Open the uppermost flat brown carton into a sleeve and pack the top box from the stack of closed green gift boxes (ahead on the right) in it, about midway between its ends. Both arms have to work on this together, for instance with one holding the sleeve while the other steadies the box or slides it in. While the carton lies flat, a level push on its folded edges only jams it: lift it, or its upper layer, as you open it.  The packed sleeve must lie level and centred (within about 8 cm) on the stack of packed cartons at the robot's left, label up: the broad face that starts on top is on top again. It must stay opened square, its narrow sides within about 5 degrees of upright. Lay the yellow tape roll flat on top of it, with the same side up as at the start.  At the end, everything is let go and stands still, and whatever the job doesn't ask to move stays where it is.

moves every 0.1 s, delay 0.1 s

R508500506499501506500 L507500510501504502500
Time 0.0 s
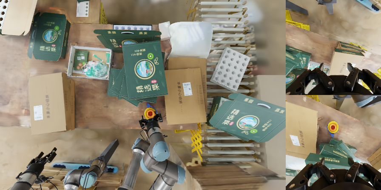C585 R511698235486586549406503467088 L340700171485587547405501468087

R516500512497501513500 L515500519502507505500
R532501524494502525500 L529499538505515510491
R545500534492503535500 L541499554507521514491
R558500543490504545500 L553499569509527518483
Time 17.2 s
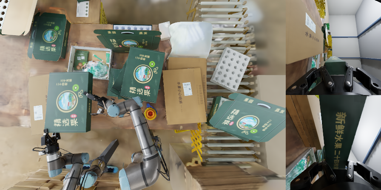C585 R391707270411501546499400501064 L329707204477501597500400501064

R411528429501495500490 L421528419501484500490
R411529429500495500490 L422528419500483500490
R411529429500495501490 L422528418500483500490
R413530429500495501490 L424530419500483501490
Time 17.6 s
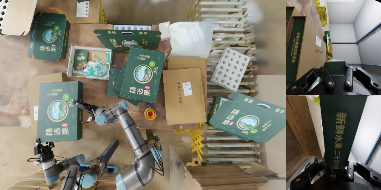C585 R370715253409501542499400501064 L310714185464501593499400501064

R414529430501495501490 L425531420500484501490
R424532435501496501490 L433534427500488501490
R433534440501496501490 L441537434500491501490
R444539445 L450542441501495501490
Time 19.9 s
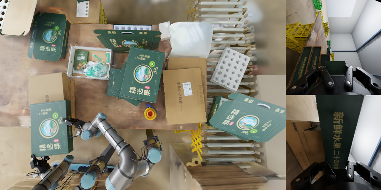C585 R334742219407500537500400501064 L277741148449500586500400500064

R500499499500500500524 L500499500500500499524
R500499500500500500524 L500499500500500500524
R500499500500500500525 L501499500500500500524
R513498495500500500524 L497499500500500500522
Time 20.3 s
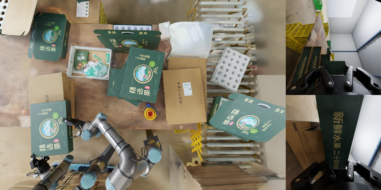C585 R334742219407500537500400501073 L277741148449501586500400500073

R527498490500501500507 L493500499500500500507
R550488488500497500500 L486500498
R570479488500494500500 L480501497
R581457499500486500500 L473501497
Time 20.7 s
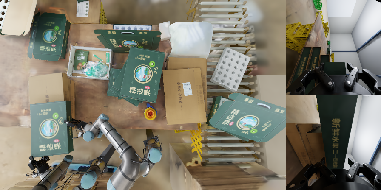C585 R341740216406500535500400501088 L275740148449500586500400500087

R588439510500479500500 L469502496
R593432517500476499500 L466501496
R597430521500475499500 L465501495499500499500
R605442517500478500500 L469498493496501498490
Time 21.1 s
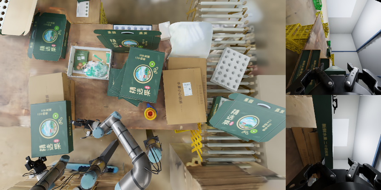C585 R362726219402500519500400501088 L268740147449500586500400500087

R611454513500482500500 L472496491493502496490
R619472506500488500500 L478491488488503494474
R625487500500492500500 L482486485484504492474
R630499496500496500500 L485482482481504491465
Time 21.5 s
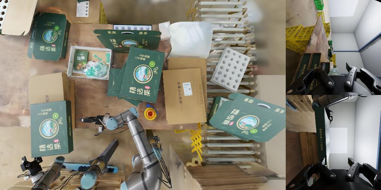C585 R389716222400500504500400500088 L261739145450508586496400507077

R632506493 L487480480480505490467
R633510492 L488479479479505489461
R633511491 L489478478478506489466
R633512490 L491479479478506489461
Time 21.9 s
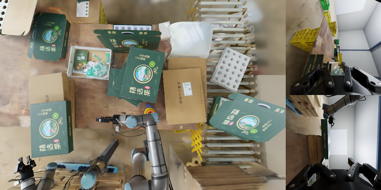C585 R417717222400500503500400500088 L258735141454525586489403522047

R633513490 L493479481478507489466
R632514490 L497481484478508490467
R632515489500502499500 L501482486479510491473
R632515488500504500500 L505485490479511492483
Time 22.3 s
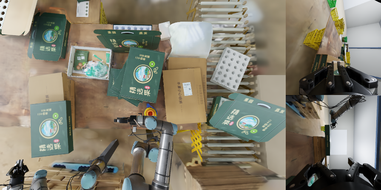C585 R453720220400500503500400500088 L256730136463546581482411542010

R632516487500506500500 L509486492480513493489
R632518485500508500500 L513489496481515494500
R631520484500510500500 L517490500482517495500
R631523483500513500495 L519492502483517495500
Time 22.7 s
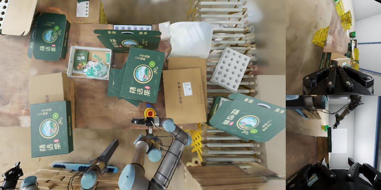C585 R484724218400501507499400500088 L258727134475561575483421558000

R630525481500516500495 L520493504484517496500
R630527479500519500489 L519494504486515496500
R629529478500522500489 L517495504487514497500
R629532476500525500486 L515496503489512497500
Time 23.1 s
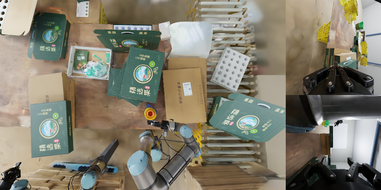C585 R512729215402501519499400500084 L262725135486570570488428569000

R629533475500528500488 L512497503491510498500
R628536473500530500485 L509498502493508498500
R628537472500532500488 L507498502495506499500
R628539471500534500485 L505499501496504499500
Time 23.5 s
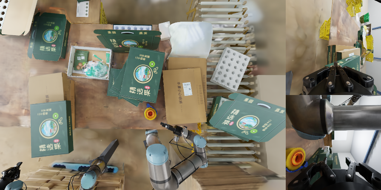C585 R546738209410501543499400501071 L265724136494576565493435575000

R628540471500535500487 L503499501498503499500
R628540472501535500485
R629540474501536500488
R630539478501536500489
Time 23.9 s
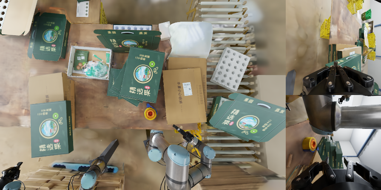C585 R577748203425501566500400501058 L266724136496577564495436577000

R631539482500536500492
R632538489500536500500
R633537494500536500500
R627535498500534500500
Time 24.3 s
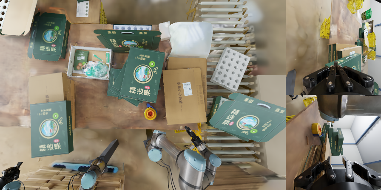C585 R604756200445501583500400501051 L266724136496577564495436577000

R622533501500533500500
R600527501500527500500
R581521501500522500500
R554514500500515500500
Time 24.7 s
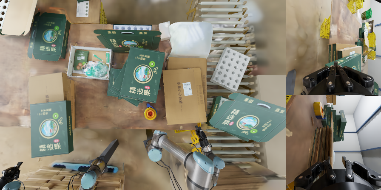C585 R632763201469501595500400501050 L266724136497577564495436577000

R534508500500509500500
R519505499500505500500
R510503499
R506501499
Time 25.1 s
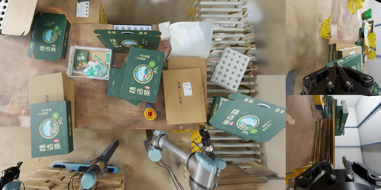C585 R642766201478501597500400501050 L266724136496577564495436577000

R504501499
R503500499
hold
hold
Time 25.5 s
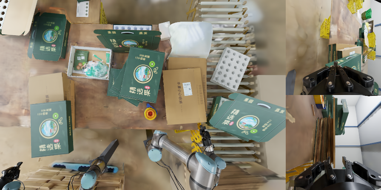C585 R643766201478501598500400501050 L266724136496577564495436577000

hold
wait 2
R496501511500500500493
R493503522501500500493
R490504534501500500485
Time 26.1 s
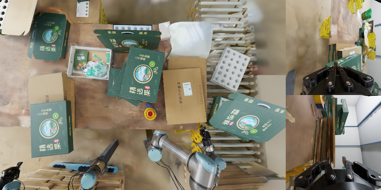C585 R643766202479501598500400501050 L266724136496577564495436577000

R487505544501500500485
R487504544501500500484
R488504541500500500487
R491502530500499499462
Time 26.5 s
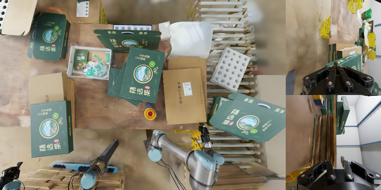C585 R641767210479500598500400500037 L266724136496577564495436577000

R494501520500499499465
R496500511500499499468
R497500506500500500470
R489500497500503500481
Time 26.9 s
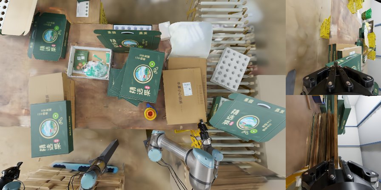C585 R639768216478500598500400500009 L266724136496577564495436577000

R479500489500507500492
R468500480500511500492
R459499472500515500492
R453499467500517500492
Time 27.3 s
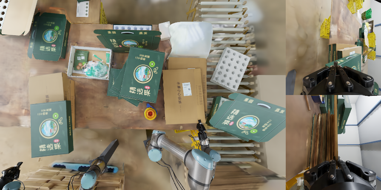C585 R635768214483500599500400500009 L266724136496577564495436577000

R449499464500519500492
R448500464500519499492
R447500463500520499492
R453500468500517499492
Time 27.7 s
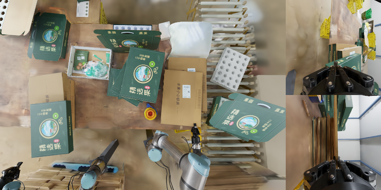C585 R623768205498499600500400499009 L266724136496577564495436577000

R460500473500515500492
R472500482500510500535
R482500489500506500535
R490500495500503500535
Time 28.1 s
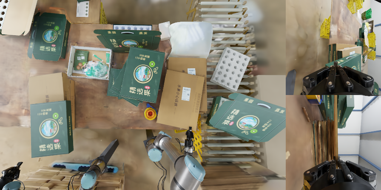C585 R613768198511499599500400499009 L266724136496577564495436577000

R495500498500502500535
R505501492500490500529
R514501486499479500512
R525501479499466500500
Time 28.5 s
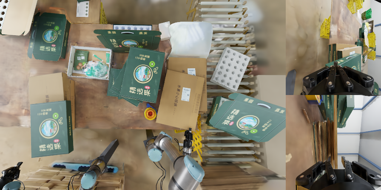C585 R613768196509499600500400499044 L266724136496577564495436577000

R533501474500455500500
R533501485500451500500
R530501498500449500500
R523502520500451500500
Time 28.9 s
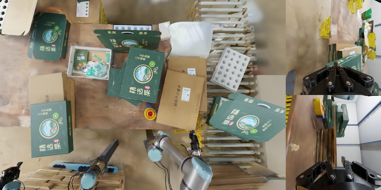C585 R620768191473500596500400500045 L266724136496577564495436577000

R516502539500452500500
R510501546500459500500
R506501546500466500500
R503501535500476500500
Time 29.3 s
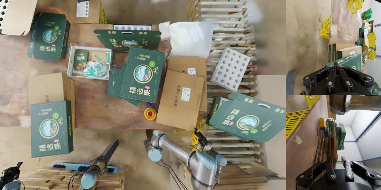C585 R624768200440500580500400500045 L266724136496577564495436577000

R502501523500485500500
R501501513500492500500
R501501507500496500500
R500501504
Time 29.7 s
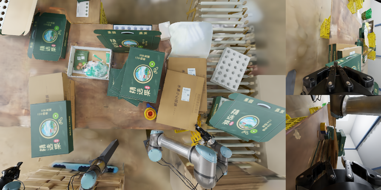C585 R624768205431500572500400500045 L266724136496577564495436577000

R500500502
hold
hold
hold
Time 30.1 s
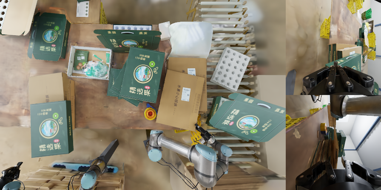C585 R624768206430500571500400500045 L266724136496577564495436577000

hold
R495500506500499500491
R490500513500497500491
R487500517500496500486
R485500520500495500486
R489499515500496500461
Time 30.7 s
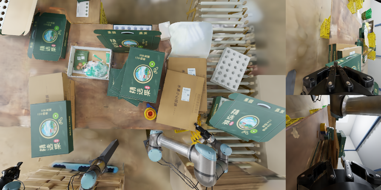C585 R622768208428500570500400500038 L266724136496577564495436577000

R492499510500497500464
R495499506500499500468
R497500503500499500470
R498489499500500500480
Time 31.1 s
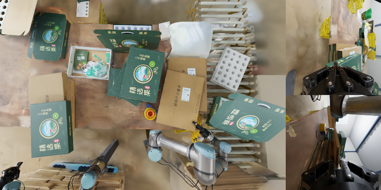C585 R620768210427499568501400500015 L266724136496577564495436577000

R499478494500500499492
R499455493500500499492
R500437491500500499492
R501418493
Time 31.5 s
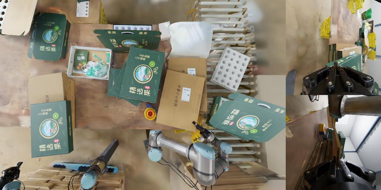C585 R620762210426500568500400500009 L266724136496577564495436577000

R501405495
R500397497
R500392498
R499397499
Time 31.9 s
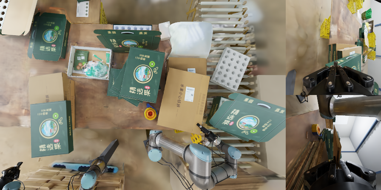C585 R620739209426500568500400500009 L266724136496577564495436577000

R499404499
R499422499
R499438499
R499459499
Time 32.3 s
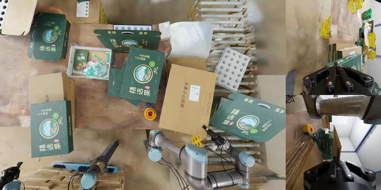C585 R620718209426500568500400500009 L266724136496577564495436577000

R500475499
R500486499
R500493499
R500496499
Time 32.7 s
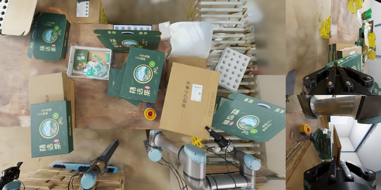C585 R620712209426500568500400500009 L266724136496577564495436577000

R500497499
R500498499
hold
hold
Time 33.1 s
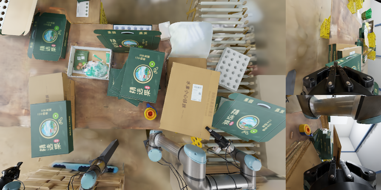C585 R620712208426500568500400500009 L266724136496577564495436577000

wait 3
R492492505
R485482509
R464474515
R445469521
R422474523500499501492
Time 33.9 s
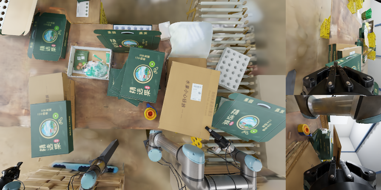C585 R615707210427500568499400500009 L266724136496577564495436577000

R405480525
R392487525
R385493525500498501492
R382496525
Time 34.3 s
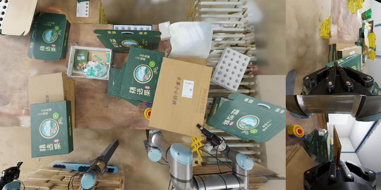C585 R592702216426500567500400500009 L266724136496577564495436577000

R380497525500498500492
R380498525
R379498525500498500492
R379498524500497500492
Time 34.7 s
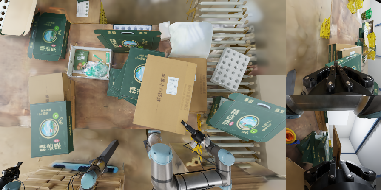C585 R567701221425500566500400500009 L266724136496577564495436577000

R379498523
R379498519500497501492
R379498517500497501492
R379498512500496501492
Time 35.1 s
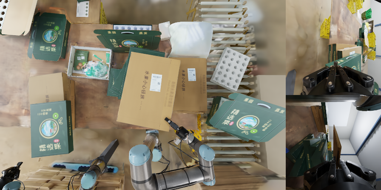C585 R534699227423500564500400500009 L266724136496577564495436577000

R379498508500496500492
R379498503500495500492
R379498500499494500492
R379498495499494500492
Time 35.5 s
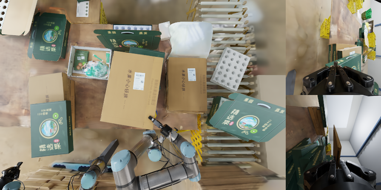C585 R505699229421500562499400499009 L266724136496577564495436577000

R379498491499493501492
R379498486500493501492
R379497482500492501492
R379497478500492500492
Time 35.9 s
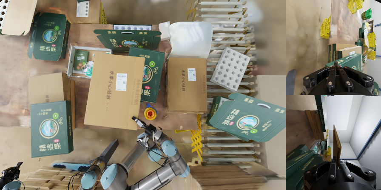C585 R480698228418500558500400500009 L266724136496577564495436577000

R380498476500491500492
R381498471500492499492
R383498468500492498492
R385497462500493496492
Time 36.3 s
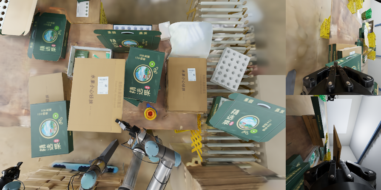C585 R447697221414500551500400500009 L266724136496577564495436577000

R387497456500493495492
R390498449500494493492
R393499443500494491492
R397499435501495489492
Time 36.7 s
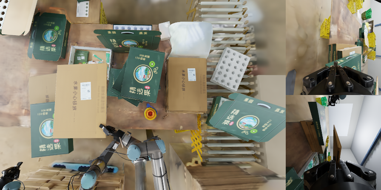C585 R421696211411504546495400500009 L266724136496577564495436577000

R399499429501496487492
R401499425501496486492
R403499422501496485492
R404499420501496485492
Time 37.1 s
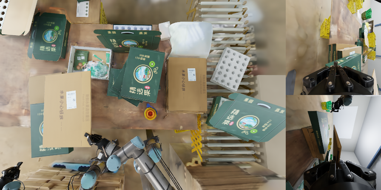C585 R397696195411513543485401499009 L266724136496577564495436577000

R404500419502497485492
R407500421502497486492
R410500424502497486492
R420505438502498487492
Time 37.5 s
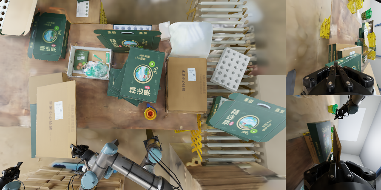C585 R375695176412524541473404497009 L266724136496577564495436577000

R428509451502498487492
R441513467501499489492
R451515478501499490492
R466513487501499493492
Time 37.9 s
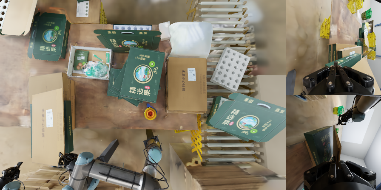C585 R358697165414532540463407496009 L266724136496577564495436577000

R479509493501500495492
R488506496
R494504498
R496503499
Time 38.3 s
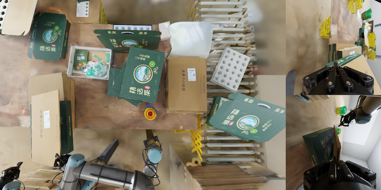C585 R354698163415535540460408495009 L266724136496577564495436577000

R498503499
R498502499
R499502499
hold
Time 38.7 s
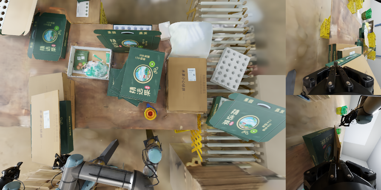C585 R353699163416535541459409495009 L266724136496577564495436577000

hold
hold
hold
R500497500499500500540
R499495500499500500540
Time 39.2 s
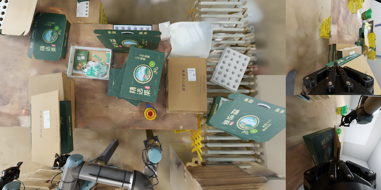C585 R353699163416535540459409495009 L266724136496577564495436577000

R497491500499500500540
R495487500500500500540
R494487500500500500531
R494487500500500500515
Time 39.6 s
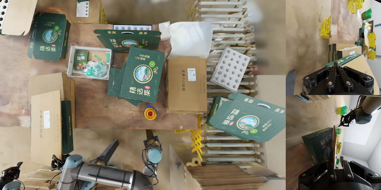C585 R352697163416536540459409495049 L266724136496577564495436577000

R496490500
R497493500
R499496500
R499498500
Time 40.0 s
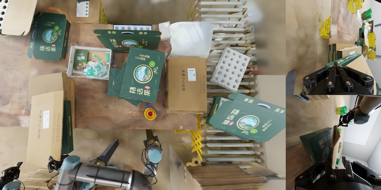C585 R351695163416536540459409495048 L266724136496577564495436577000

R505509500500500504500
R510520501499500508500
R518536502499500514500
R524547503498500518500
